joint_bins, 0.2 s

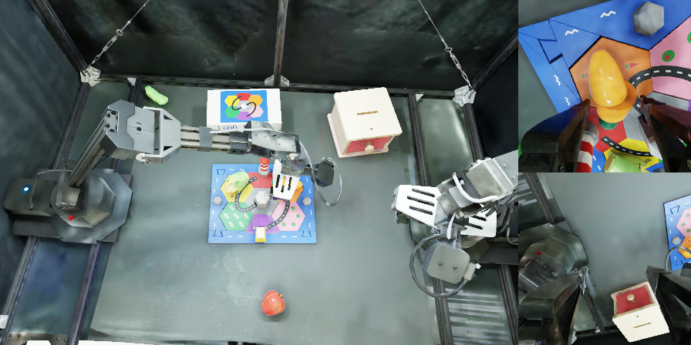R joints 23 -26 15 0 100 -51, -80 -267 281, 0 0 -100, 25 97 0, 59. L joints 10 38 -18 -1 70 17, 85 -28 28, 0 1 -100, -99 14 0, 50. Camera -271 19 890, 41 1 -91, 5 -100 1

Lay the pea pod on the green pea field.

128 128 128 128 128 128 255 128 128 128 128 128 128 217
